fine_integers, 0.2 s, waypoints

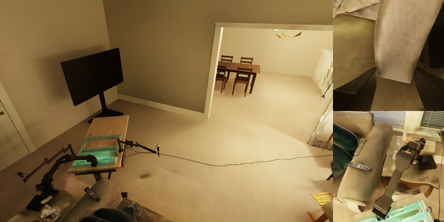R 328 -372 185, 12 -11 -99, -37 -93 6, 37. Camera 1518 727 1856, -86 8 -51, 10 100 0
32754,-37194,18477,29936,-5635,2131,3714

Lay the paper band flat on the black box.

31523,-43506,18486,28712,-9434,3729,3303
